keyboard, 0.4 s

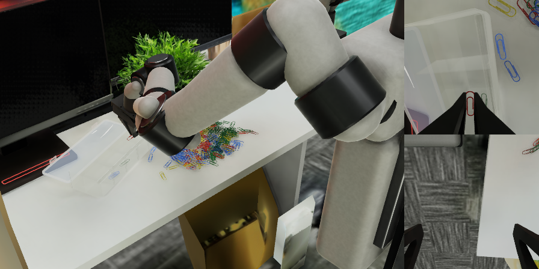R 268 543 1049, 2 100 -3, -70 4 72, 89. L -168 704 1011, -13 97 19, 77 22 -60, 8. Camera 773, 0 58 82, 100 0 0

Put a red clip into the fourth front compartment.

L> a4 f21 w8 x3
